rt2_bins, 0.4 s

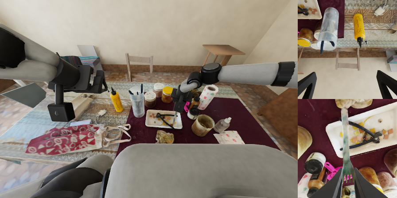R 417 -109 230, 6 -1 -100, 37 93 1, 16. L 314 254 442, 55 -5 -84, 5 100 -3, 89. Base. Camera 63 59 649, 69 0 -72, 1 -100 0

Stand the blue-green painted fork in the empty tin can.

0 125 82 138 118 102 131 255 128 128 128 128 128 128 2 128 128 128
